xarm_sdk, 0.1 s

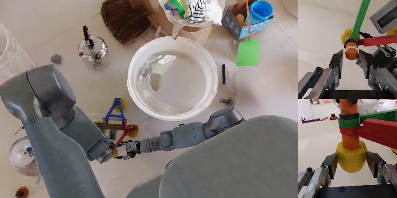R 262 202 53, 26 93 -27, 96 -27 0, 50. L 258 205 143, -1 0 -100, 34 -94 -1, 29. Camera 110 68 1198, 28 -14 -95, -44 -90 0
right.set_servo_cartesian([261.9, 202.4, 53.2, 179.5, -74.2, 75.1])
right.set_gripper_position(419)
left.set_servo_cartesian([258.4, 204.8, 143.2, -179.6, 0.3, 19.8])
left.set_gripper_position(246)

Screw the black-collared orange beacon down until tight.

right.set_gripper_position(71)
left.set_servo_cartesian([261.8, 206.0, 143.2, -180.1, 0.0, 19.7])
left.set_gripper_position(275)
